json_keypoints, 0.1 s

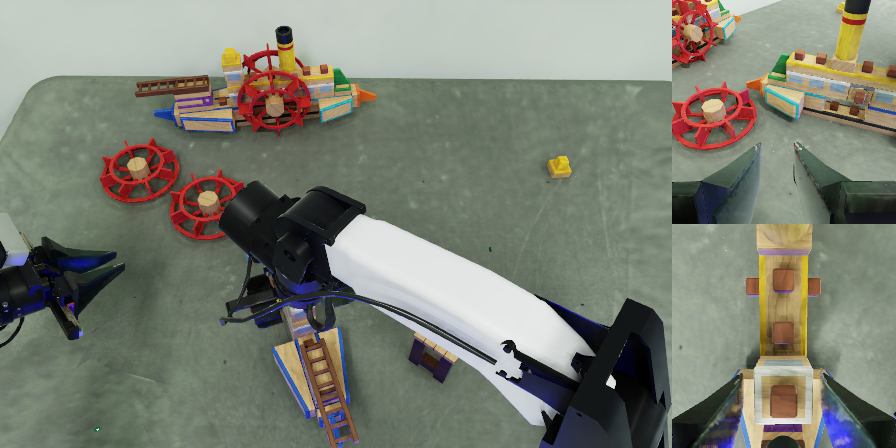R 307 37 115, 23 9 -97, 33 -94 -1, 45. L 344 272 148, 59 -70 -40, -76 -65 0, 19. Camera 5 -8 708, 58 0 -81, 1 -100 0
{"right": {"points": [280.1, 26.4, 231.8, 296.5, 67.8, 115.6, 318.1, 6.2, 115.1]}, "left": {"points": [273.4, 356.4, 195.4, 329.4, 259.5, 147.9, 359.6, 285.0, 147.9]}}

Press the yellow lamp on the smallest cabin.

{"right": {"points": [277.5, 25.0, 243.5, 294.6, 66.9, 127.6, 316.4, 4.9, 127.1]}, "left": {"points": [273.4, 356.4, 195.6, 329.6, 259.6, 148.1, 359.5, 284.9, 148.0]}}
